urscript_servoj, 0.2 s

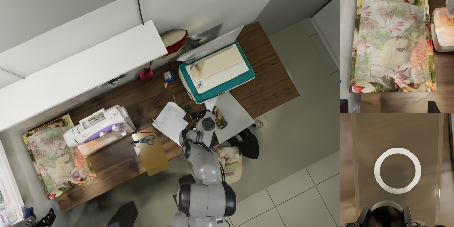R joints -16 18 -13 -143 9 159 -25, 400 -547 29, -1 -2 -100, -21 -98 2, 40. L joints 5 -63 6 -162 2 125 7, 344 358 383, 44 -1 -90, 0 -100 1, 88. Camera 422 -338 1489, 10 -5 -99, -41 -91 0
servoj([-0.2851, 0.3058, -0.2294, -2.4904, 0.1515, 2.7765, -0.4432]) # right
rq_move(140) # right
servoj([0.0786, -1.1029, 0.1116, -2.8359, 0.0314, 2.1874, 0.1297]) # left
rq_move(0) # left

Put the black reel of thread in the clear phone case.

servoj([-0.3121, 0.3314, -0.2034, -2.4627, 0.1887, 2.7716, -0.4784]) # right
rq_move(110) # right
